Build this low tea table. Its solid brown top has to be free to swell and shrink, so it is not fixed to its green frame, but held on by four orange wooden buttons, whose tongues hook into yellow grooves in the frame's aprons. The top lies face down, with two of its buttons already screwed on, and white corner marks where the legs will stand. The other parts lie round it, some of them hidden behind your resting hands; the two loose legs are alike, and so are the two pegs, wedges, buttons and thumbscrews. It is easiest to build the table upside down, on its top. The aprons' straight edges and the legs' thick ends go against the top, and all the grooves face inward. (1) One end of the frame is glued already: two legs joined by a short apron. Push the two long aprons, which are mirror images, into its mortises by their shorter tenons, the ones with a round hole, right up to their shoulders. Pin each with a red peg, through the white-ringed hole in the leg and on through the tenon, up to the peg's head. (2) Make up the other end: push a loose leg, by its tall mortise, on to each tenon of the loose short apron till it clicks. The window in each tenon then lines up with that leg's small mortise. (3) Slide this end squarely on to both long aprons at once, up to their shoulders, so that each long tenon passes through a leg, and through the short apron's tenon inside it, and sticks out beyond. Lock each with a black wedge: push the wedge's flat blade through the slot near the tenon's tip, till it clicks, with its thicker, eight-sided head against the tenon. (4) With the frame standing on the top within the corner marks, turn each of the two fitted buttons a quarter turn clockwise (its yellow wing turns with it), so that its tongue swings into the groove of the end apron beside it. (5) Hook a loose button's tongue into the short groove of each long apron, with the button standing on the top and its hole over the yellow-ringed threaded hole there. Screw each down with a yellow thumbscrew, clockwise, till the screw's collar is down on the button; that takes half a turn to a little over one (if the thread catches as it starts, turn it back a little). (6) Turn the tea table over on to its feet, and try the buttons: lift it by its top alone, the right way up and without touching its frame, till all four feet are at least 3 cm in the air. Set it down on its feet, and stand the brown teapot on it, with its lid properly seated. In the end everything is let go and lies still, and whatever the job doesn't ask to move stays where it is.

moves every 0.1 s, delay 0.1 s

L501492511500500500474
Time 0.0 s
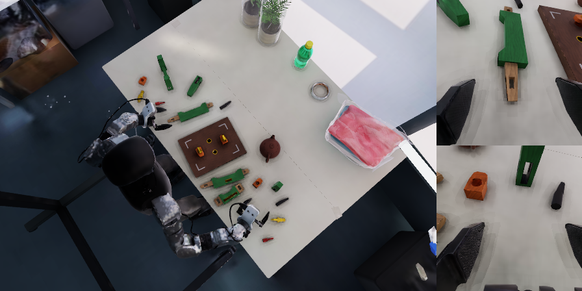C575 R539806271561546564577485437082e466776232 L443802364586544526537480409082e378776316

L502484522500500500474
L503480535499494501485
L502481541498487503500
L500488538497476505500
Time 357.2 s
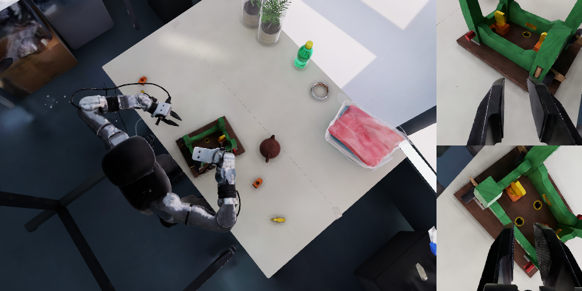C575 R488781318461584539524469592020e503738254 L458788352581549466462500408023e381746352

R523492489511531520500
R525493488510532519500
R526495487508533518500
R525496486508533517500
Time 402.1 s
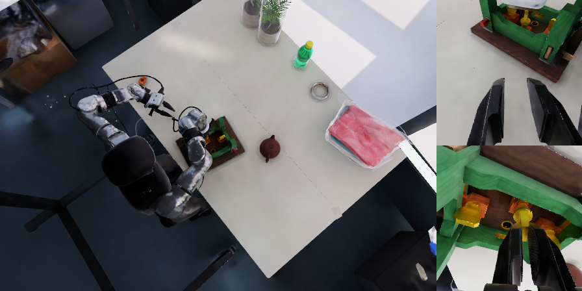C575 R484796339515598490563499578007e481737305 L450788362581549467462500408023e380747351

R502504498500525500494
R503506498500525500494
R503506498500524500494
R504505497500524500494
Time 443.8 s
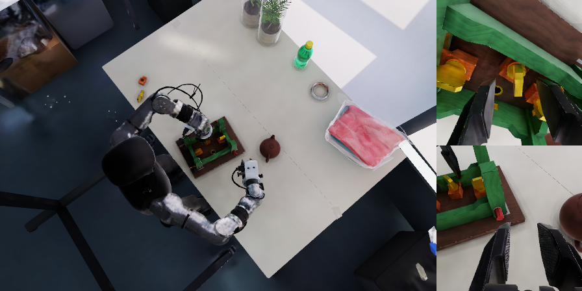C575 R524788314489550586599500513027e500742246 L484801338506600496553500585041e449728349

hold
L500495500500481499500
L500489500500463499500
L497489497497450501500
L497492494495448501500
L498495493495447500500
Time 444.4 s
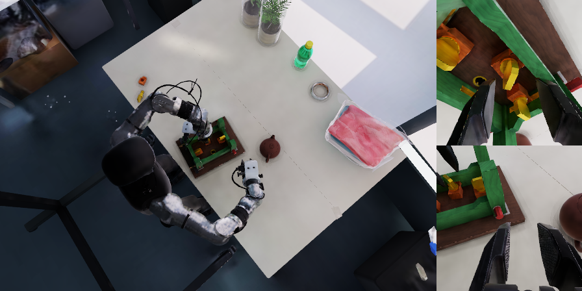C575 R524788314489550586599500513027e500742246 L485798340508600502514496599041e449728350

L499497495496446500500
L498497495496446500500
L498496496497446500500e491504509
L498500497497446499500e494508508
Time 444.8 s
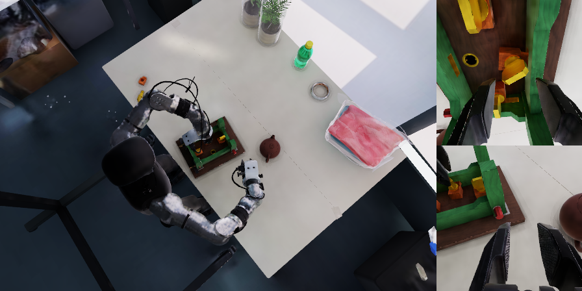C575 R524788314489550586599500513027e500742246 L485798340507600506453498588041e447728352

L499505495497446499500
L501503495498465499500
L500500496498483500500
L500498496498496500500
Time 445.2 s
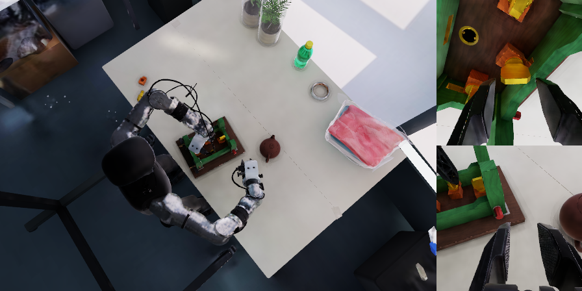C575 R524788314489550586599500513027e500742246 L484799340504600508415499552041e446730353

L500499495
L500499495
L500499495
L500499496
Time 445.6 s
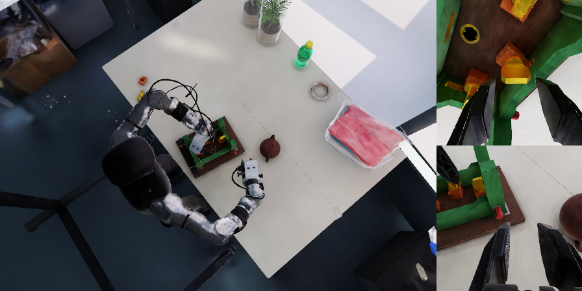C575 R524788314489550586599500513027e500742246 L484799340504600508414499550041e446730353

L500499497
hold
hold
hold
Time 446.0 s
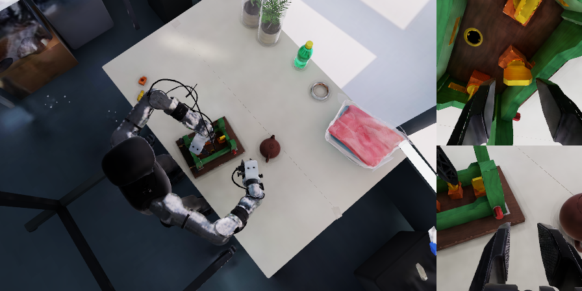C575 R524788314489550586599500513027e500742246 L484799339504600507414500550041e446730353

hold
L500500500500500500460
L500500500500500500460
L500500500500500500473
L500500500500500500473
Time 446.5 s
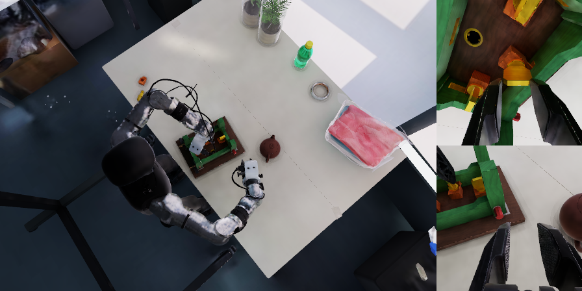C575 R524788314489550586599500513027e500742246 L484799339504600507414500550028e446730353

L500500500500500500473
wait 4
L500500500500510500490
L500500500500521500490
L501500501501529500490
L501501501501531500490
L501500502500526500490
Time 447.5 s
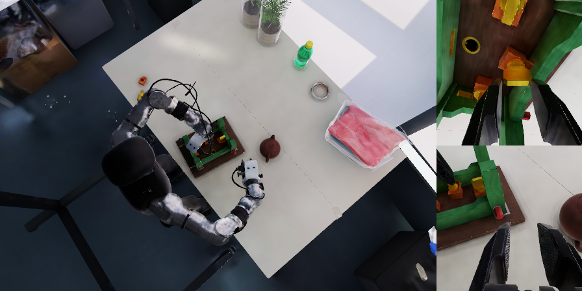C575 R524788314489550586599500513027e500742246 L484799339505600506427500568028e445730353

L501500502500520500490
L501500502500516499490
L501500501501515499490
L501500501501514499490
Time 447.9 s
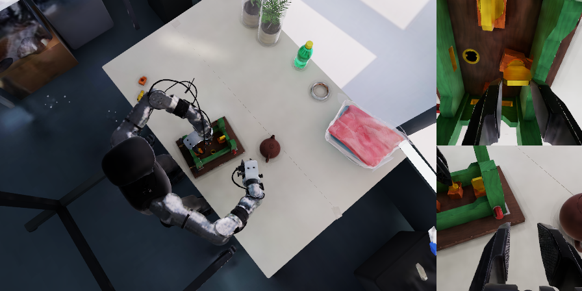C575 R524788314489550586599500513027e500742246 L484799339506600504446500584028e446730353

L501500502501514500490
L502500501501514500490
L502500501501515500490
L501500501501510499490e500504501
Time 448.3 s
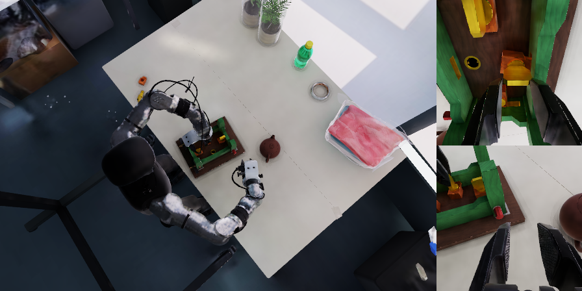C575 R524788314489550586599500513027e500742246 L484799339506600503460500592028e446731353

L500500500500500500490
L500500500500500500490
hold
hold
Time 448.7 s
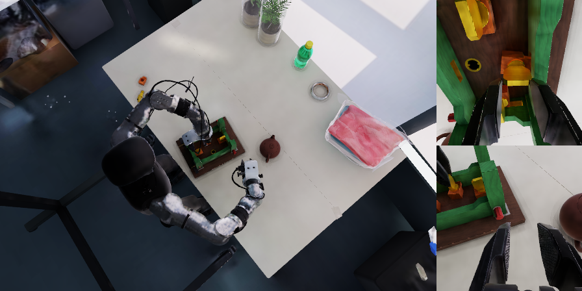C575 R524788314489550586599500513027e500742246 L485799339507600503464500593028e446731353

hold
L500500501500501500527
L500500500500500500527
L500500501500500500522
L501500501501499500505
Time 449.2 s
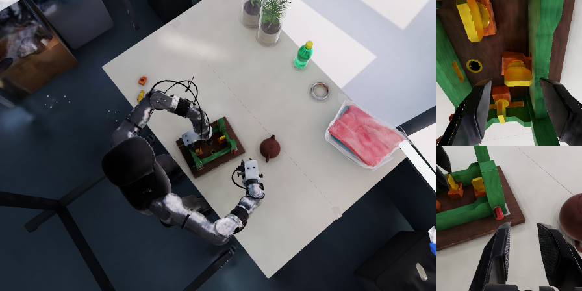C575 R524788314489550586599500513027e500742246 L484799338507600502465500594051e446731353

hold
hold
hold
L498486500
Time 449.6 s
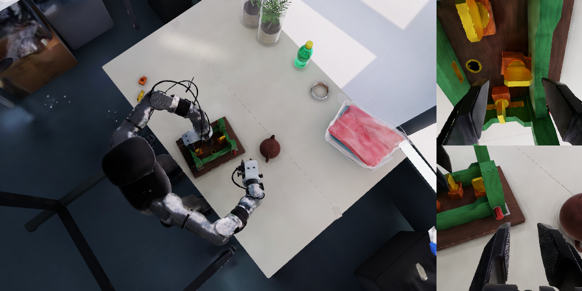C575 R524788314489550586599500513027e500742246 L484799338506600503466500594054e446731353

L497472499
L490456500
L484450502
L471451511498501501500
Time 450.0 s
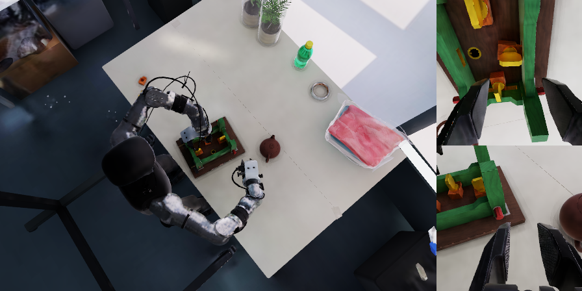C575 R524788314489550586599500513027e500742246 L484788340508600505464498593054e442725354

L461457516497502502500
L457469519490499499500
L458479518482497496500
L463487515474493492500e449518518
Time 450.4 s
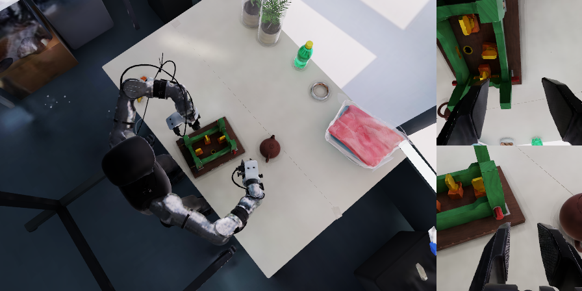C575 R524788314489550586599500513027e500742246 L472772348511599499461506592054e427718358

L469490511470491490500e456523513
L475490509468488487500
L479489509468486486500
L480490510468484487500
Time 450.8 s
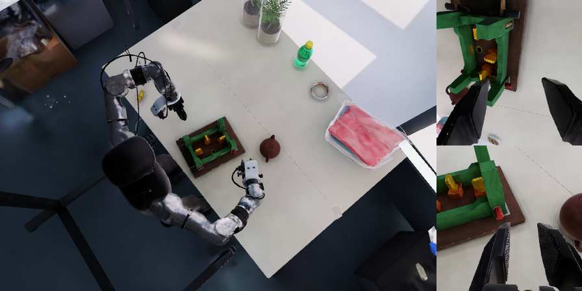C575 R524788314489550586599500513027e500742246 L460770354525591467450542576054e411725362

L481490510469483488500
L482490509471479489500
L490491506480488491500
L492489508480489490500e485539500
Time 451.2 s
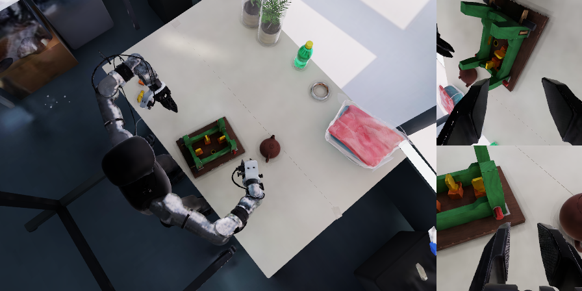C575 R524788314489550586599500513027e500742246 L451770358544572447439568542054e402733362

L492484511477486487500e484537498
L493473517474477481500
L492474519477474484500
L487484517476473489500
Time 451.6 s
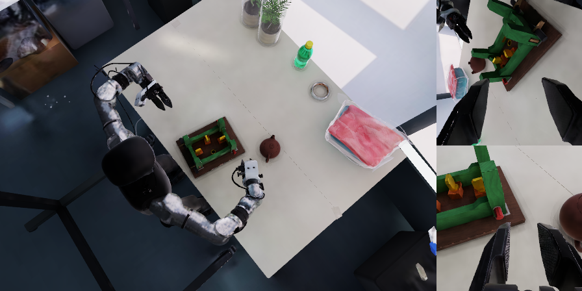C575 R524788314489550586599500513027e500742246 L447769361561550439440580506054e395744361

L486487516476473492500
L487488516476473492500
L488489515476473493500
L487492515476472495500
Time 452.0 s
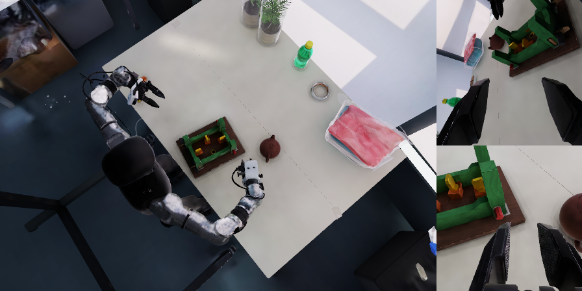C575 R524788314489550586599500513027e500742246 L440768366583528452451578461054e388744357

L487493515477471496500
L488494515478471497500
L489493516479471497500
L490494515479472497500
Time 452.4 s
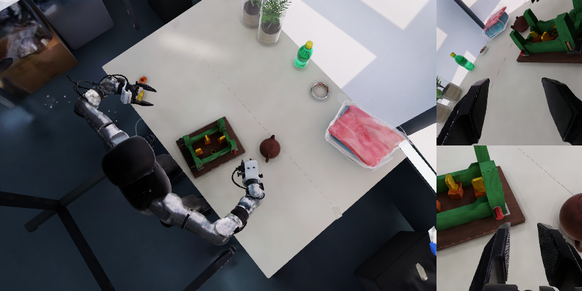C575 R524788314489550586599500513027e500742246 L433769371596518480473560424054e382738352

L491492518480470496500
L492491519481469496500
L494490519483470497500
L493494516483471500500e479479470
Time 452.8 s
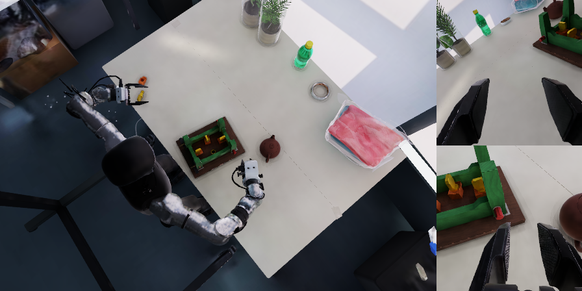C575 R524788314489550586599500513027e500742246 L427769377597518514506537407054e380730348

L489504513479471504500e486478473
L487508512478470505500
L486510512477470506500
L484510514478468506500
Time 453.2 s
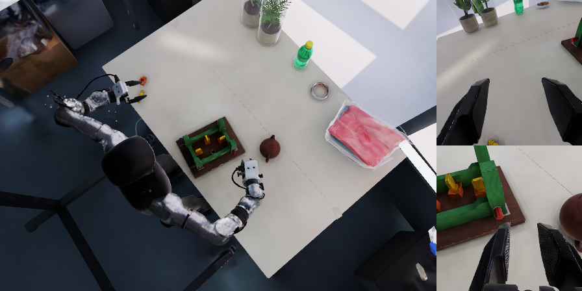C575 R524788314489550586599500513027e500742246 L422769383586528543539517410054e375723339

L482511514479468507500
L482512514480468507500
L480514515480467509500
L479516515481466509500
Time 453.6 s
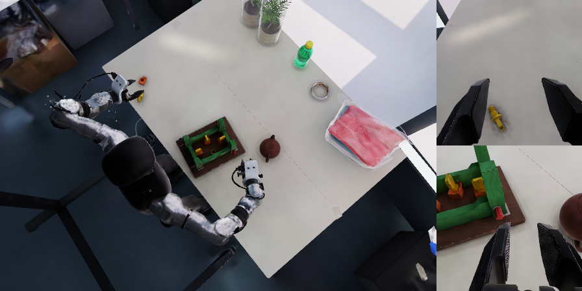C575 R524788314489550586599500513027e500742246 L417773388562547562570501429054e376717335

L479521516481466510500e491511498
L478525518482466511500e461579492
L477541520485478510500
L467567515484488514500
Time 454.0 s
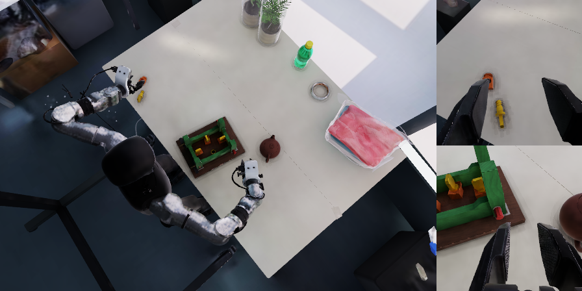C575 R524788314489550586599500513027e500742246 L415775398537558573591492460054e371725335

L466576514488494515500e511522525
L483557521497497506500e512527523
L490549518498499505500
L490547515497499507500
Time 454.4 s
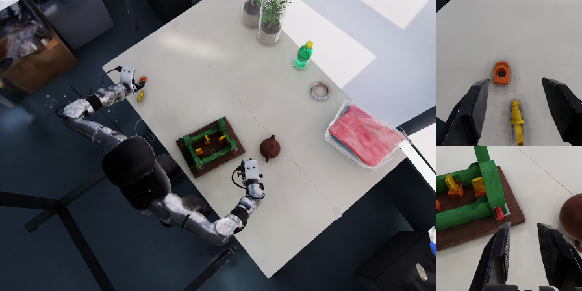C575 R524788314489550586599500513027e500742246 L411794405527567569594495467054e373740343

L489530507498499506500
L487519500498499505500e502508502
L489510494497499504500e497504497
L495504497499501503500
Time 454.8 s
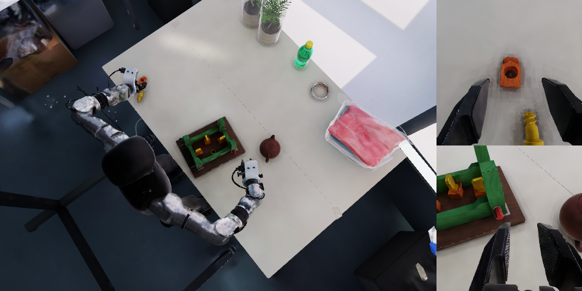C575 R524788314489550586599500513027e500742246 L409804408524569568595498469054e377743348

L497501499
L498501499
hold
hold
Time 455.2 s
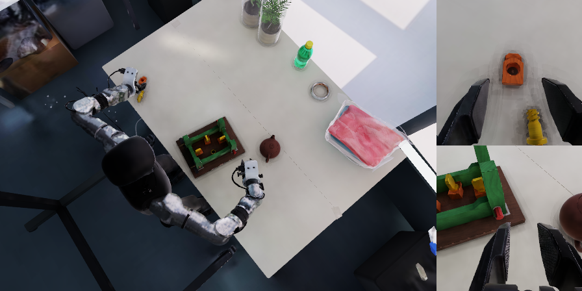C575 R524788314489550586599500513027e500742246 L408804408523570567595499468054e376744347

L500504505500504501500
L501508509500508501500
L498509508500506502500
L495511504499503503500
